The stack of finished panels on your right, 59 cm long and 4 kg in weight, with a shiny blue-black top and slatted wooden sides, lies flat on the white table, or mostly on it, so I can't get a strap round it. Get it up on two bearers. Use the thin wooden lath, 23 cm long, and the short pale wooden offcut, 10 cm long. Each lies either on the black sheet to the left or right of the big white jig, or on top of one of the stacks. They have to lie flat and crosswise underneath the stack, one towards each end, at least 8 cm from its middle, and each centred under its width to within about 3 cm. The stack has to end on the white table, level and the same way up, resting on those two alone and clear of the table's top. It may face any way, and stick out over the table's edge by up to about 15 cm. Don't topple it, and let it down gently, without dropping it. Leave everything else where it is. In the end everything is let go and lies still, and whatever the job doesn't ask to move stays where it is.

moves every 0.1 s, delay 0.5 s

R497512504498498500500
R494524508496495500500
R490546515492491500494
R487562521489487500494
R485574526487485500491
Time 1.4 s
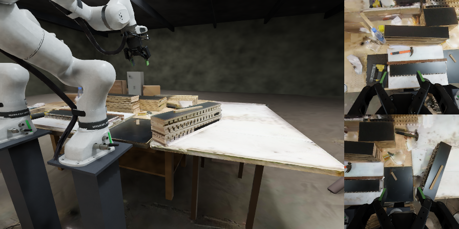C515 R453495491515589543595498469091e391447356 L294493544518588544594498466091e261449398

R485579528485483500500
R486581529484483500493
R487582529484483500500
R487582530484483500493
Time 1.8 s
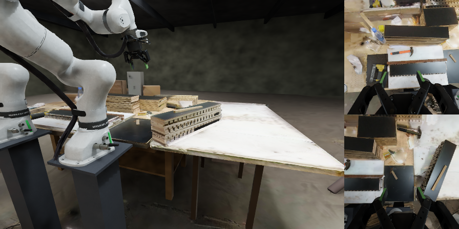C515 R450504494512591539597498475084e395443360 L294493544518588544594498466091e261449398

R488582530484482500500
R489579531485482501492
R490578533485483501500
R492571531486485501494
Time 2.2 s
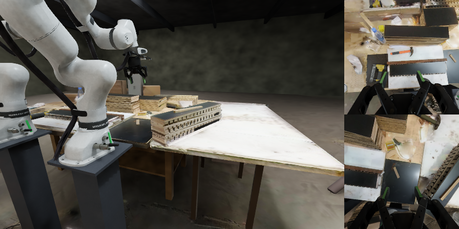C515 R444527501506596527600496491076e404432376 L294493544518588544594498466091e261449398

R493564529488487501500
R495551525491490501500
R497540521493492501500
R499524516496495501500
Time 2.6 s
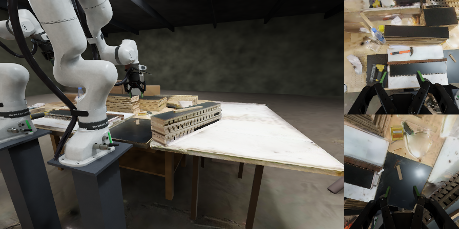C515 R438550507502599513600497509067e412423403 L294493544518588544594498466091e261449398

R500511511498497501500
R500502508
R499498505
R499497503
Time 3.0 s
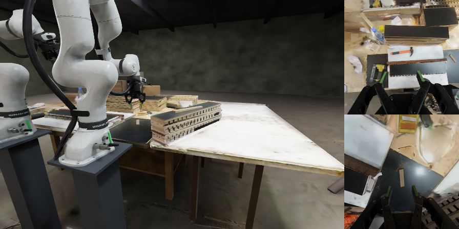C515 R436568513501600501598498520065e416424426 L294493544518588544594498466091e261449398

R498497501
R498498501
R498498501
R498498501
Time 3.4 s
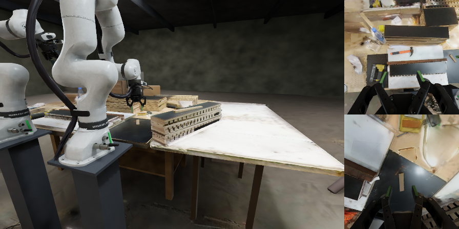C515 R436571516501600499598499522065e416425434 L294493544518588544594498466091e261449398

R498498501
R498498501
R498498501
R499498500
R499498500
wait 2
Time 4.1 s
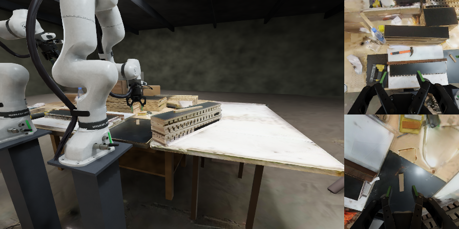C515 R436571516501600499598499522065e416425434 L294493544518588544594498466091e261449398

hold
hold
hold
hold
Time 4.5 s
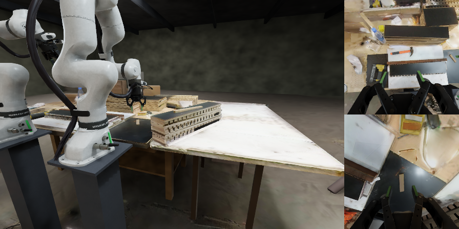C515 R436571516501600500597500522065e416425434 L294493544518588544594498466091e261449398

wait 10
R500512500500500500495
R500524501500500500495
R500536503500500500492
R501546505
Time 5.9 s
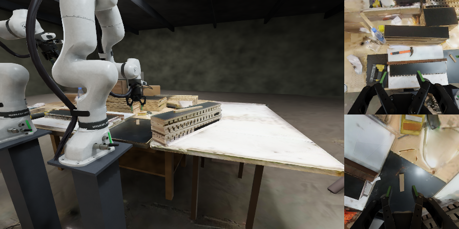C515 R436570516500600500597500522065e416425434 L294493544518588544594498466091e261449398

R502548505501500499494
R503546505
R503541506
R504536507
R505526508
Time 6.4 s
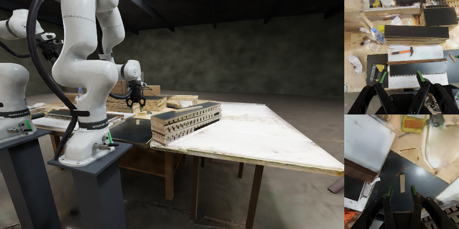C515 R435575516500600499598501522055e416427438 L294493544518588544594498466091e261449398

R505518508
R505510507502500500460
R505506507502500500460
R505505506502500500460
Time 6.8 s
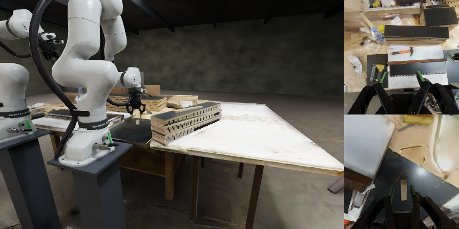C515 R434586515500600499598500522054e417430447 L294493544518588544594498466091e261449398

R505505505502500499461
R504506504501500499472
R504506504501500499479
R506491500501499499479
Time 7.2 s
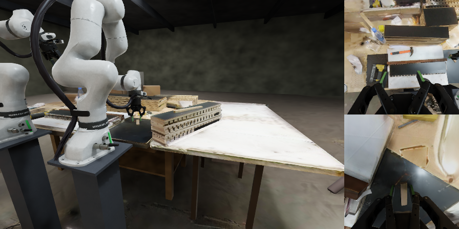C515 R434589516500600498598501522039e418432450 L294493544518588544594498466091e261449398

R508476497501499499479
R523473475501490499490
R538473452501482499490
R551483429501476499490
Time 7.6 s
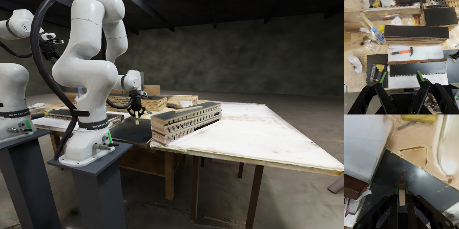C515 R435589516500600499598501522021e418432450 L294493544518588544594498466091e261449398

R556493416500472499490
R554500415501470499490
R551503419502470498490
R544503432503473498490
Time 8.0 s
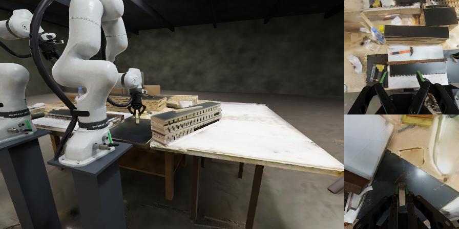C515 R438584514499600500596501529021e419429444 L294493544518588544594498466091e261449398

R539503442503476498490
R533502455503482498490
R531503464503486497490
R528503470502491497490
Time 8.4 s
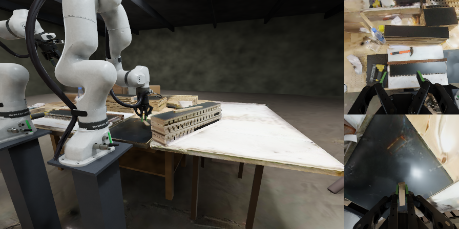C515 R455583489498600498584503554021e422426433 L294493544518588544594498466091e261449398

R527503474502494497490
R526503476502495497490
R525502477502495497490
R524502477501495497490
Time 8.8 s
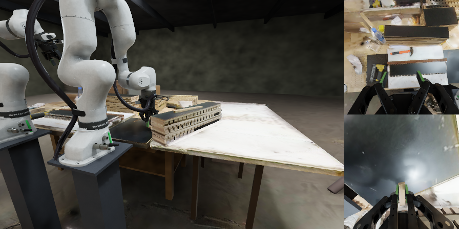C515 R465585473498600498572503569021e425425428 L294493544518588544594498466091e261449398

R525502476501495497490
R529502473501496497490
R533501470501496497490
R535501469501496497490
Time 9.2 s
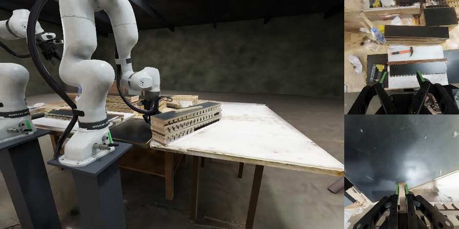C515 R471585466498600499568502574021e427425426 L294493544518588544594498466091e261449398

R535501469501496497490
R534501470501497497490
R533501472501497497490
R529501478501498497490
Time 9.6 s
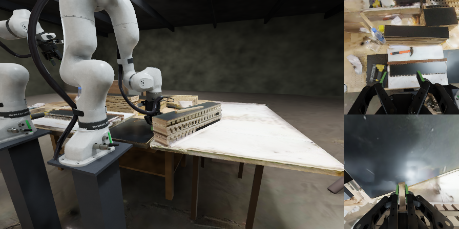C515 R474586462498600499564502577021e428425425 L294493544518588544594498466091e261449398

R525501484501499496490
R516491493500500496490
R508480500500501496490
R499467507500501496490
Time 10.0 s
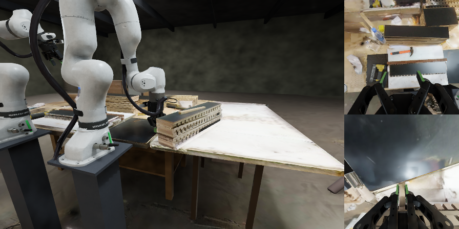C515 R478586455497600500560502580021e429425424 L294493544518588544594498466091e261449398

R491456514502502497490
R486456515502503497490
R485459514503503497490
R490470509503502497490
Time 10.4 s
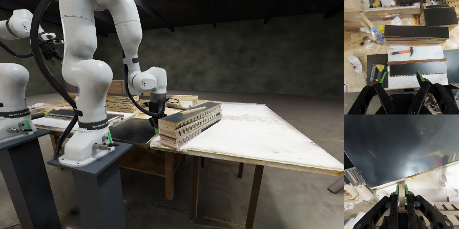C515 R479585453497600499558503582021e428424421 L294493544518588544594498466091e261449398

R495482503502502497490
R499491498501502498490
R501497496500503498490
R502498496499502498490
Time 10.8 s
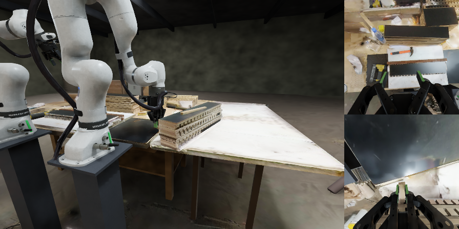C515 R476575458498600498558502582021e421423411 L294493544518588544594498466091e261449398

R503499496499502498490
R504498497499502498490
R504498497499502497490
R504498497499502497490
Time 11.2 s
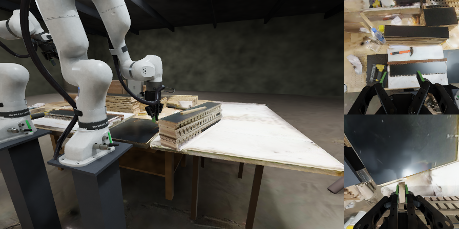C515 R474571459498600501558500582021e416422404 L294493544518588544594498466091e261449398

R504498497499502497490
R504498497500502498490
R504498497500502498490
R503498498
R503498498
R503498499
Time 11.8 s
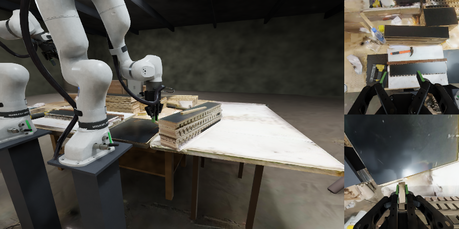C515 R474571459498600500558501582021e416422404 L294493544518588544594498466091e261449398

R503499499
R503499499
R503499499
R503499498
R503499499
R502499499
R502499499
R502499499
R502499499
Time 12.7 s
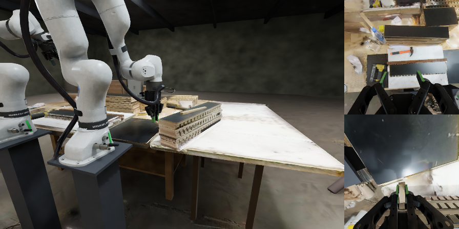C515 R475571458499600500558501581021e416422404 L294493544518588544594498466091e261449398

R502499499
R502499500
hold
hold
hold
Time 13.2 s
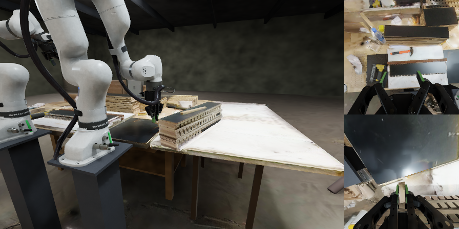C515 R475571458499600500559501581021e415422404 L294493544518588544594498466091e261449398

hold
R504486502500505499490
R508472503500509499490
R515448506500515500490
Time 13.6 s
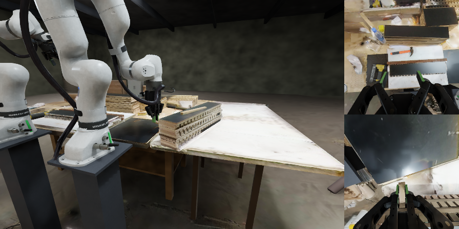C515 R475571458500600500559500581021e415422403 L294493544518588544594498466091e261449398

R521428509500520500490
R538425514500527500490
R550431518501533500490
R564455522501537502490
R575477525499539503490
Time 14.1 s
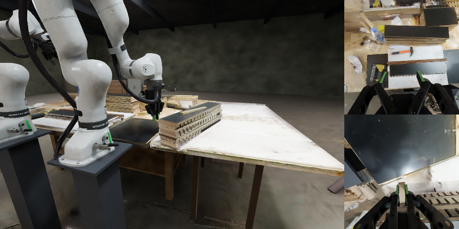C515 R477566459500600500565500576021e412423400 L294493544518588544594498466091e261449398

R584495527498540505490
R590506530497541506490
R594511531497541506490
R595512532497541506490
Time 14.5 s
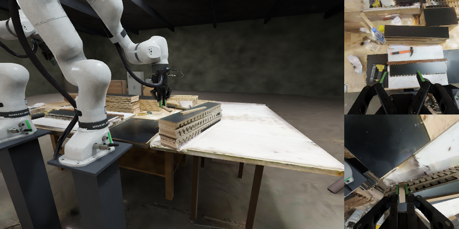C515 R490544462504600502585495553021e407424396 L294493544518588544594498466091e261449398

R596514531497540506490
R596515530498540505490
R597517529498540505490
R596519528498540505490
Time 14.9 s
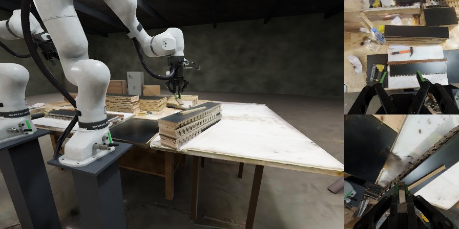C515 R514539466505600503599495513021e419423409 L294493544518588544594498466091e261449398

R596521528499539505490
R596523529499539504490
R596524530499539504490
R594526531500538504490
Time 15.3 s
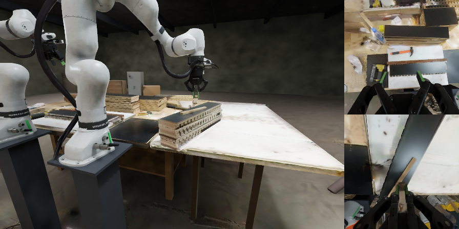C515 R541539470504600502595497470021e437428426 L294493544518588544594498466091e261449398

R569526531500526504490
R557540531500525504490
R548553531500528504490
R534574530501533504490
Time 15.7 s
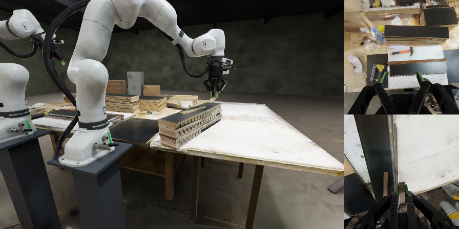C515 R568539472504600501574498433021e454441438 L294493544518588544594498466091e261449398

R522593528501535504490
R509598526501531504490
R503594525501527503490
R499581524502520502490
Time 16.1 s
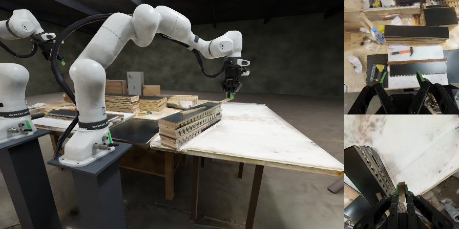C515 R588542473503600499547498412021e470458444 L294493544518588544594498466091e261449398

R496570523502515501490
R492561522502509501490
R488557521502504502490
R486553522502501502490
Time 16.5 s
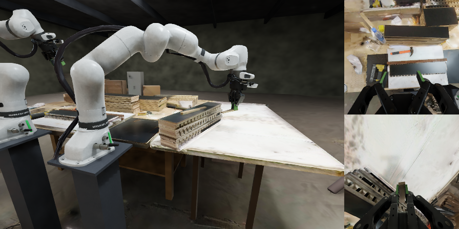C515 R594564474501600498513498401021e478473446 L294493544518588544594498466091e261449398

R485550522503500502490
R484547522503499502490
R484546521503499503490
R484538520502498503490
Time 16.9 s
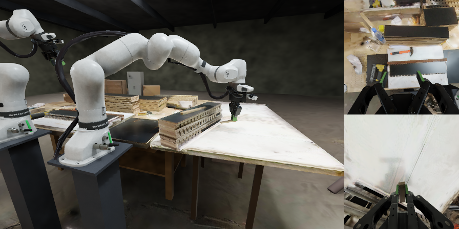C515 R595577475502600498499498400021e481481448 L294493544518588544594498466091e261449398

R485532520502498503490
R486526520503498503527
R486523520503498503527
R486523520503498503527
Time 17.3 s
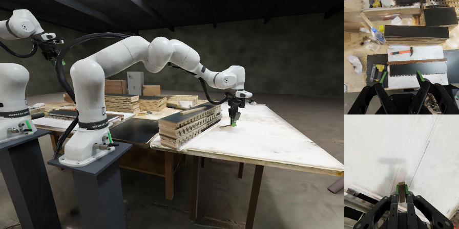C515 R595585475502600498498498400021e481484449 L294493544518588544594498466091e261449398

R486523520503498503518
R487508520503498503510
R487493520503498503500
R489465517502498503506
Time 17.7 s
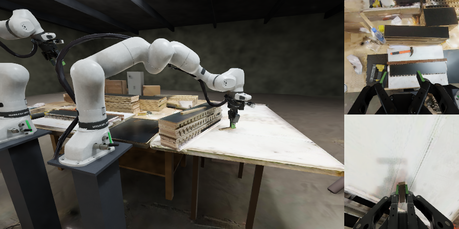C515 R594587475502600497498497400030e482485449 L294493544518588544594498466091e261449398

R489440514502498503500
R488421510501499504507
R487413508500499504500
R477415504499495504509
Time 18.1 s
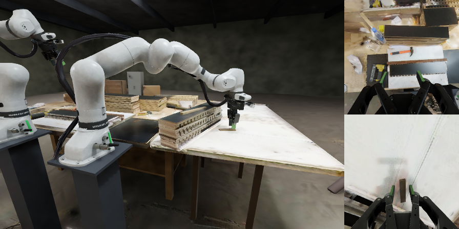C515 R594587476502600498498498400050e481484449 L294493544518588544594498466091e261449398

R469421502498491504505
R447447496498483504500
R446475497498483505500
R425492491498476505500
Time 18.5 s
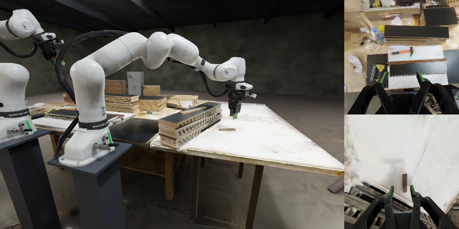C515 R595564478503600501498501400059e479475448 L294493544518588544594498466091e261449398

R411503487498469504500
R397507483499463503500
R385508481499461504500
R373515475499461506500
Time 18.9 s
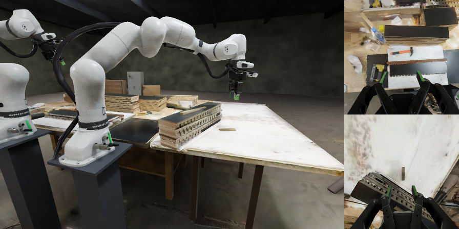C515 R590540477504600501506501400064e471461445 L294493544518588544594498466091e261449398

R373526472499464508500
R379532471499466508500
R401529478499472506500
R427516488501476502500
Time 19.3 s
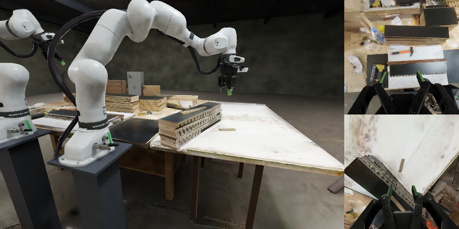C515 R575533475507600500535497406064e457444441 L294493544518588544594498466091e261449398

R455505497502484500500
R474501501502489499500
R487501503501493499500
R494502504500494499500
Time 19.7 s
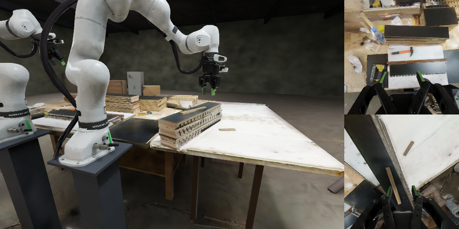C515 R545538466500600498561499421064e440430430 L294493544518588544594498466091e261449398

R496503504500495500500
R497504505499495500500
R498503505499495500500
R498503505499496500500
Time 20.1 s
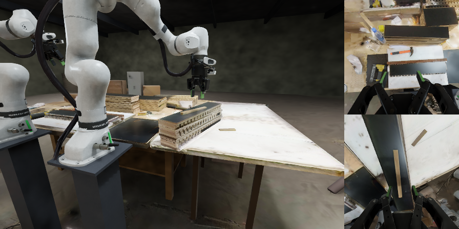C515 R534538464500600500569500427064e433426423 L294493544518588544594498466091e261449398

R498503504499496500500
R498503504499496500500
R498503504499496500500
R498503504499496500500
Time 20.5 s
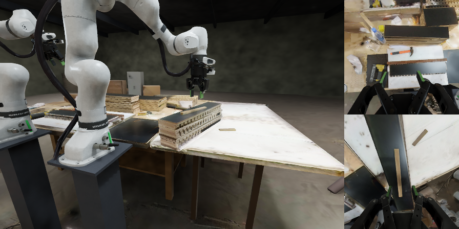C515 R534538464500600500570500428064e432425422 L294493544518588544594498466091e261449398

R498503504499496500500
R498503504500496500500
R499503503
R501502501
R502502501
R502501501
R502501501
R502501501
R502501501
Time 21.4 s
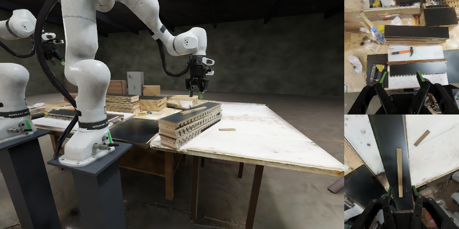C515 R533539465499600500572500430064e432425422 L294493544518588544594498466091e261449398

R502501501
R502501501
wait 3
R494508496
R486515491500501500500
R479522487
R474525483
R477524484500502500495
R482522486500502499495
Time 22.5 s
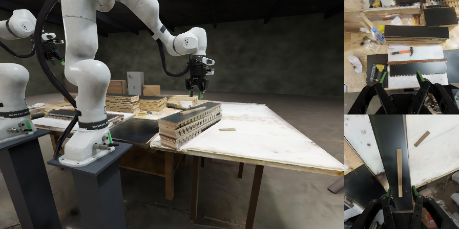C515 R533539465500600500572500431064e432425422 L294493544518588544594498466091e261449398

R488521490500502499493
R493522493
R497522495500501499494
R499524497
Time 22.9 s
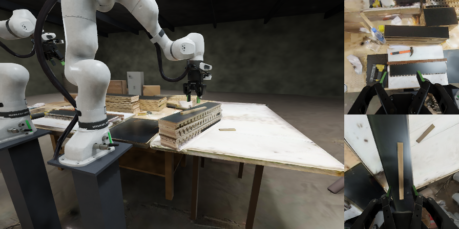C515 R528548462499600500572500431062e432425422 L294493544518588544594498466091e261449398

R501517498
R501510499
R501504500
hold
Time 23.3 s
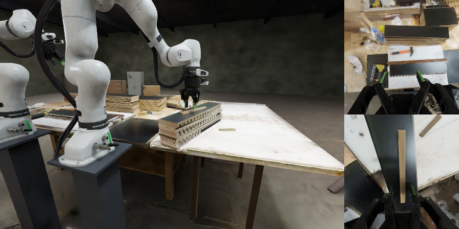C515 R525554460500600500572499430055e432425422 L294493544518588544594498466091e261449398

R500500501501501501460
R500499501501502501460
R500500500501501501460
R500501499501501501463
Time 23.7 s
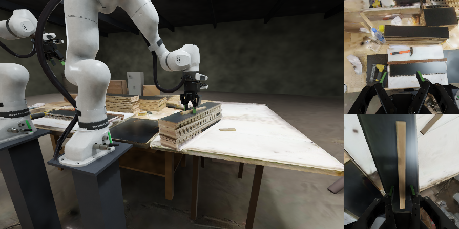C515 R525559460501600499572498430052e434426424 L294493544518588544594498466091e261449398

R499502499501501501474
R499502498501501501482
R500488498501502501482
R501473498501502501482
